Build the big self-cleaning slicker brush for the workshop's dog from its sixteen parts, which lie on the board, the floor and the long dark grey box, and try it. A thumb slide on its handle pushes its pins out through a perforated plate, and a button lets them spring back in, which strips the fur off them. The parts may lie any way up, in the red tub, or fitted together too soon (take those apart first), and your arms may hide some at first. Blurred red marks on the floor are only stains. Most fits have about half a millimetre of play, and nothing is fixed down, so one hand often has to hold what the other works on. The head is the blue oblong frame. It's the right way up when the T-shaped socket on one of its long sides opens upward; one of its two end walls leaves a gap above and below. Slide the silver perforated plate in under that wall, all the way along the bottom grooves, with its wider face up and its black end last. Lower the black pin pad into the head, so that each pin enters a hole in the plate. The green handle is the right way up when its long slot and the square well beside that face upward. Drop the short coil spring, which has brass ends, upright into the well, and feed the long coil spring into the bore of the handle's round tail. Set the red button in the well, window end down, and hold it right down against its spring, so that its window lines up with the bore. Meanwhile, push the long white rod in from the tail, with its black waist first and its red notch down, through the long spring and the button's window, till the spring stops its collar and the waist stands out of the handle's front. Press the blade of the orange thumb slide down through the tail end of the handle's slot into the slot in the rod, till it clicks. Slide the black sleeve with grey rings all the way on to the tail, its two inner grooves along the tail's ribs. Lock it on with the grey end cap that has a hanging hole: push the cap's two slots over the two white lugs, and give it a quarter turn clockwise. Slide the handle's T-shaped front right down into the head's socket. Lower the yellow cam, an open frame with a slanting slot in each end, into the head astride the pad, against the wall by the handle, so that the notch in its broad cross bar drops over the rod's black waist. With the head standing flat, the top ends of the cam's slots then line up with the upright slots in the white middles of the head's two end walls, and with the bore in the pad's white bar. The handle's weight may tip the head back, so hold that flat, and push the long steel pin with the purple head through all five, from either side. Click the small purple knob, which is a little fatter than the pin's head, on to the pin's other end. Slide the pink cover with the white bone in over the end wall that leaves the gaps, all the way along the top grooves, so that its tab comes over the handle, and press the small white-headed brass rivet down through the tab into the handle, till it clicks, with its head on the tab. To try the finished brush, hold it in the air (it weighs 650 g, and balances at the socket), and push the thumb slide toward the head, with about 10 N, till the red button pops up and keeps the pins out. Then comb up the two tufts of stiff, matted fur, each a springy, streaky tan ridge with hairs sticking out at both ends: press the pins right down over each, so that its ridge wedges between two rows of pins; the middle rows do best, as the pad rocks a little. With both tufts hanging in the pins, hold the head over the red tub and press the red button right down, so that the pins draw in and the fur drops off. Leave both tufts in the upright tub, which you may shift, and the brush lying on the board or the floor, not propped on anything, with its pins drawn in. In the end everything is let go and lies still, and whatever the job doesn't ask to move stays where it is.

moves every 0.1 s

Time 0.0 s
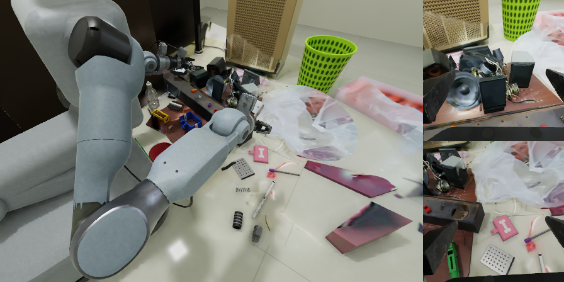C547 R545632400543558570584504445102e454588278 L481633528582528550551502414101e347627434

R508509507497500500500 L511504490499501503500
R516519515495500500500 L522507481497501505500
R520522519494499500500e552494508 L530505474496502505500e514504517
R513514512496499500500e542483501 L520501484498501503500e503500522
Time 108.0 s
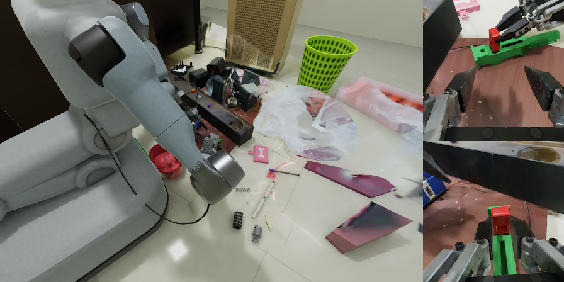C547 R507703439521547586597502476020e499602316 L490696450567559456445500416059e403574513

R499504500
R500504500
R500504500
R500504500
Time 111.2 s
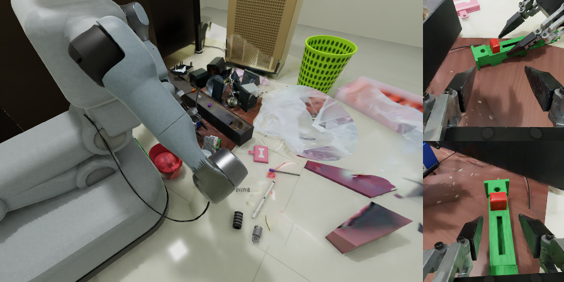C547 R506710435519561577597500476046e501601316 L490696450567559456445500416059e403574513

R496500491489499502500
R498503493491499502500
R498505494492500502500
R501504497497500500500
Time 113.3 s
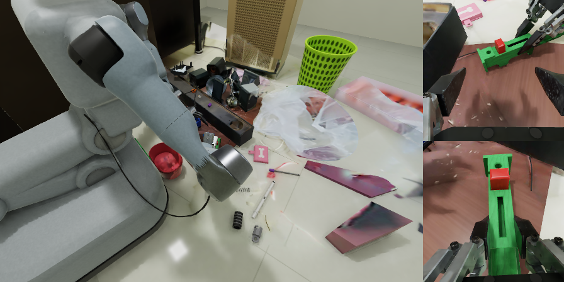C547 R504712430515574565597500478026e504597315 L490693452572555458442514420083e403574513

R499463506498497505490 L494493506510505488505
R502468509499497503490 L495496503506504493500
R500478511497495507490 L495495504506504492500
R496484510493493511490 L496492506509505488500e488505502
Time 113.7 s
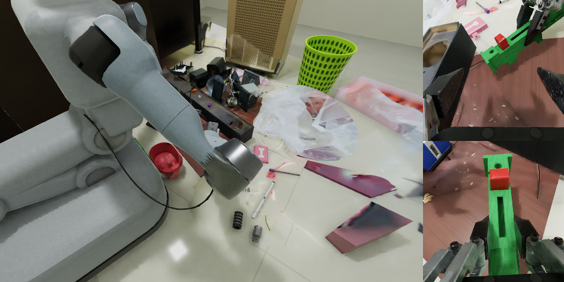C547 R502703433502580560598509484026e508591314 L488689453577549459440533427086e401574513

R503479514493492511490 L494493508511505488500e486506502
R502479515494492512490 L496492508511505487500
R503481515493492511490e513494518 L498490508510505486500
R503483514493492511490 L496493509510505487500
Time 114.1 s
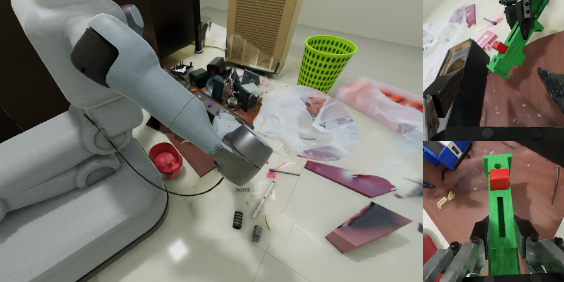C547 R500698437483584551597524493026e513588320 L487684455582540459443553437086e397576514

R502482516493492512490 L494494509511505488500
R504483513492492512490 L495493509511505487500
R504485512494494510490e520485535 L503498503508504491500
R505490510495495507490e518482531 L510505499504502496500
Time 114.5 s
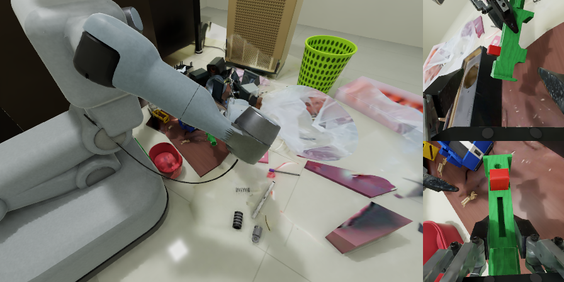C547 R498692443460583538590543501026e520585333 L486681456585532458449571451086e396578513

R504494505495495505490 L514503494502501497500
R503494505496497504490 L511502496502501497500
R502494504497497504490 L506501498
R502494504497496504490 L502500500
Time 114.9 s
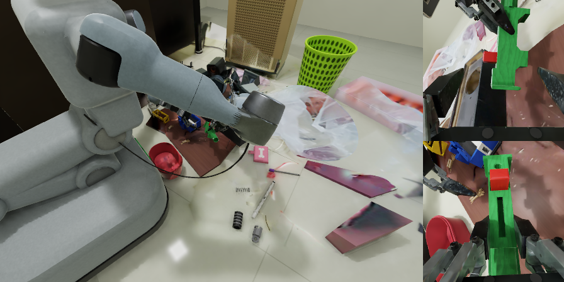C547 R498690444453582531587549504026e524580341 L489682455586530458451573453086e398580512

R502495504496497505490
R502495504496497504490
R503495504497497504490
R503496502498498502490
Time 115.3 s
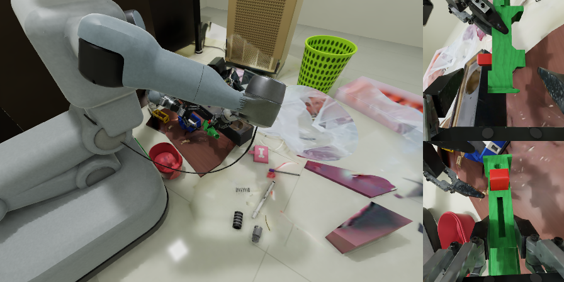C547 R497688446445580525583556506026e527575351 L489682455586530458451573453086e398580512

R504499501e504489510
Re503492505
hold
hold
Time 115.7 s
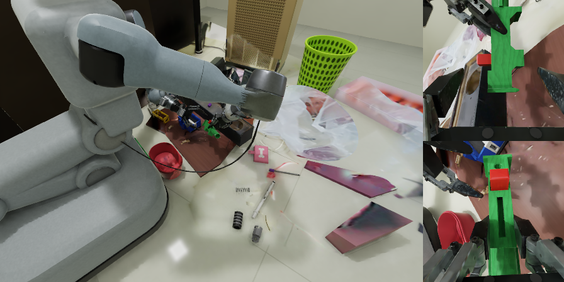C547 R498688446445580524583556505026e527573354 L489682455586530458451573453086e399580511

hold
L506502497
L511504494
L508504495
L506504497
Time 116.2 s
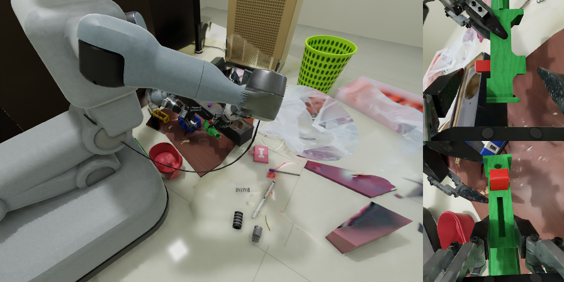C547 R498687446445580524583556505026e528573354 L492683453586530458451574453086e401582510

L507505498
L508504496500499500500
L504503498
L503503498
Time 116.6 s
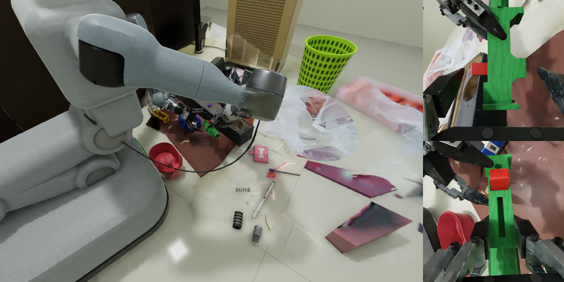C547 R498687446445580524583556505026e528573354 L494684452586530458452573453086e402583509

L506502499
L507503497
L506503497
L503503498
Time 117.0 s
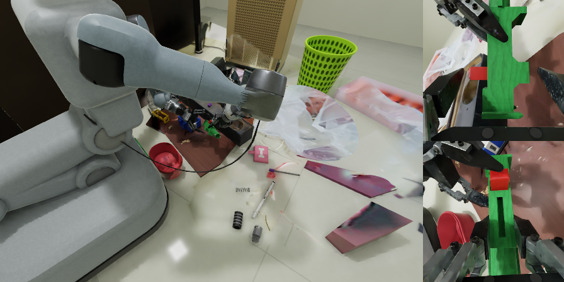C547 R498687446445580524583556505026e528573354 L497685450586529458452574452086e403584508

L502502500
hold
hold
hold
hold
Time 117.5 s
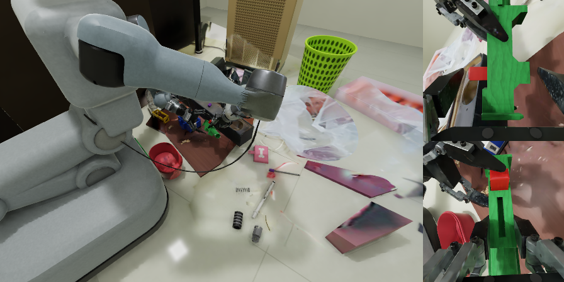C547 R498687447445580524583556505026e528573354 L497685451586530458452574452086e404584508

L500500500499500500460
L500500500499500500460
L500500501500500500460
L499500500500500500460
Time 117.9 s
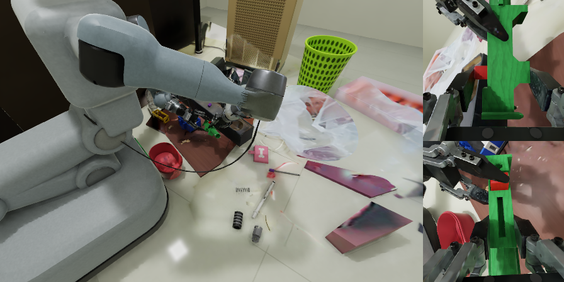C547 R498688446445580524583555505026e528573354 L497685451586529458452573452057e404585508

L499500500500500500460
L499500500500500500460
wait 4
R500500500500500500521
R500500500500500500521
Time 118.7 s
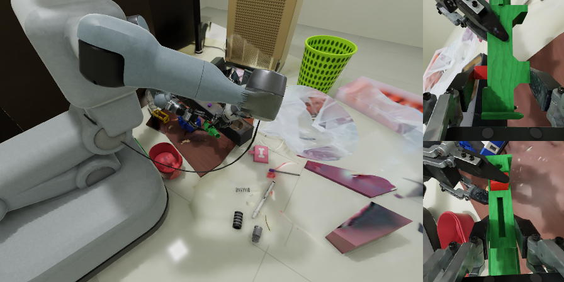C547 R498687447445580524583556505034e528573354 L497685451586529458452573452057e404585508

R500501500500500500517
R500501499500500500505
hold
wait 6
R508489496
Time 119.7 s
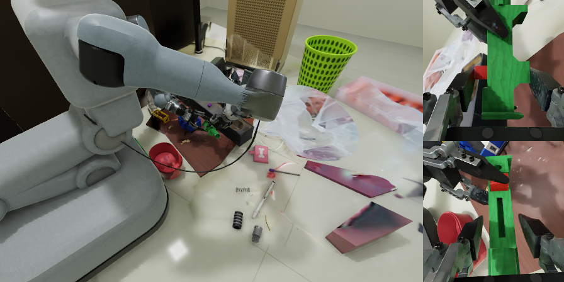C547 R498687446445580524583556505045e528572352 L497685451586529458452573452057e404585508

R516477493
R520467486506502496500
R516463478511504493500e503464446
R509468472513506492500e497467437
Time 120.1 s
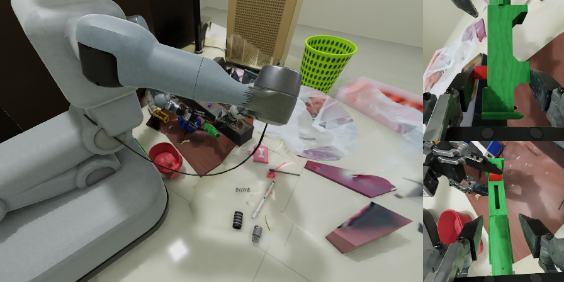C547 R506676440450580533586551506045e529563340 L497685451586529458452573452057e404585508

R505473473513506491500
R502482472512508492500
R502487475512510493500
R501494475510512494500
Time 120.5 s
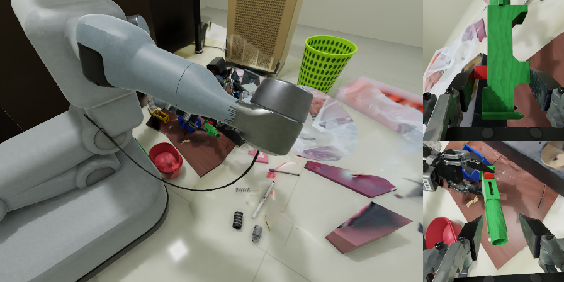C547 R511667428470577555593536501045e521556313 L497685451586529458452573452057e404585508

R502498475509513495500
R501500476508514495500
R502504475506515495500
R500506477505516496500
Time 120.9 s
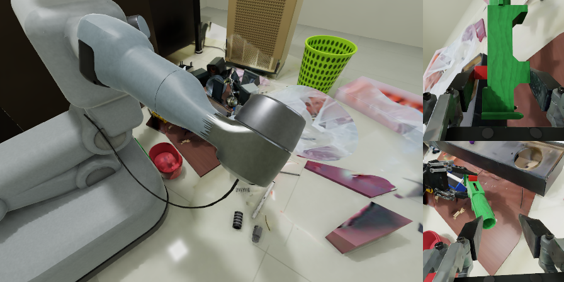C547 R515666418491572569595528484045e512553298 L497685451586529458452573452057e404585508

R501508477504516496500
R501510478504516497500
R502511479503517497500
R501514479501517497500
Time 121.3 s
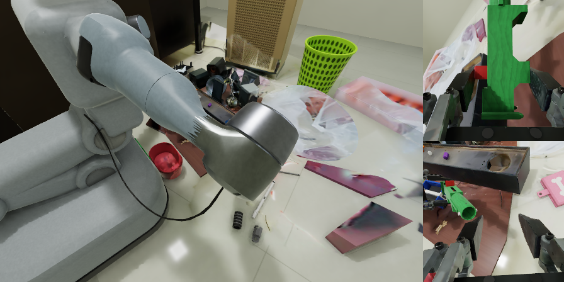C547 R519670408514567572589523461045e509553294 L497685451586529458452573452057e404585508

R500515480501517498500
R500517481501517498500
R499518481500517498500
R499519482499516498500
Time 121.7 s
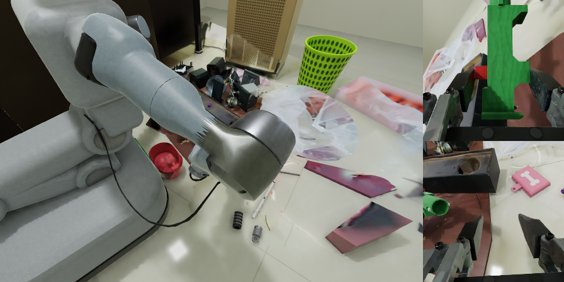C547 R521675399536565567577519439045e510558297 L497685451586529458452573452057e404585508

R499520483499516498500e502526509
R501522483499517498500e500530510
R502523482498518498500
R502523484498517498500
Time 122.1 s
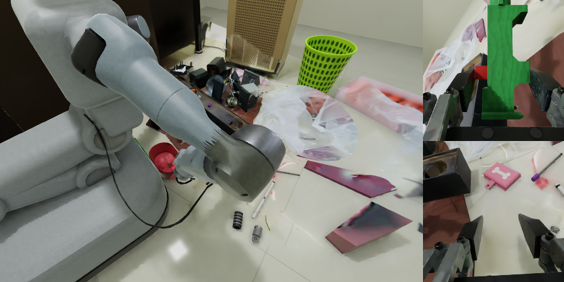C547 R522683390555564553559515421045e511570302 L497685451586529458452573452057e404585508

R502524485498517498500
R504525484497517498500e490536509
R504526486497517499500e484537505
R505529483496518499500
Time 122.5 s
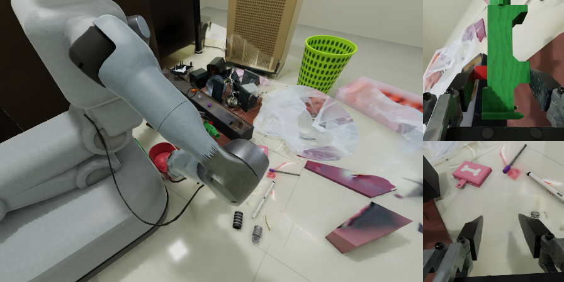C547 R523692384567564537540511409045e508582306 L497685451586529458452573452057e404585508

R505530484496517498500
R505530486496516498500e478537509
R504527488496514498500e474533503
R503523488497512499500
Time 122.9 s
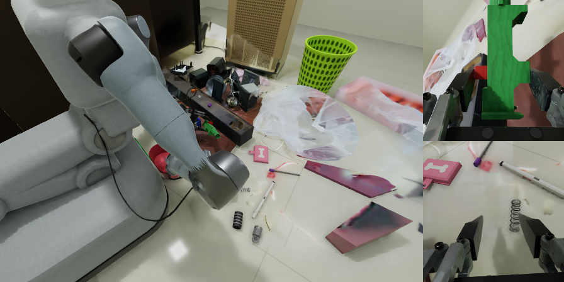C547 R524704377575564515516504401045e500598310 L497685451586529458452573452057e404585508

R503519491498509499500
R503515493498507499500e481517499
R501512495498505500500e478516495
R500510494498505500500
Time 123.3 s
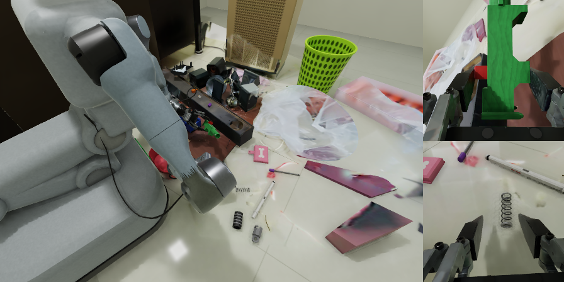C547 R525709374577564506507501400045e493604311 L497685451586529458452573452057e404585508

R501508496499504500500
R501508498499503500500e483511497
R501508497499504500500e478512494
R499509495499505500500
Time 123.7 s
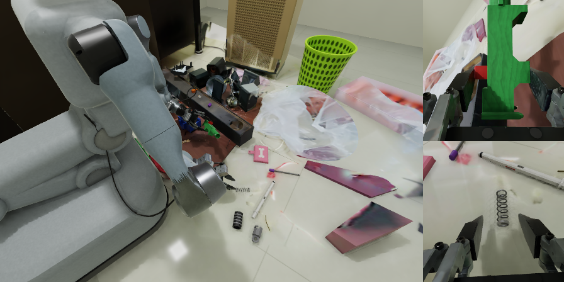C547 R525712373577563502502500400045e488608310 L497685451586529458452573452057e404585508

R500506497499503500500
R500503499e489505497
Re490503496
R498502499
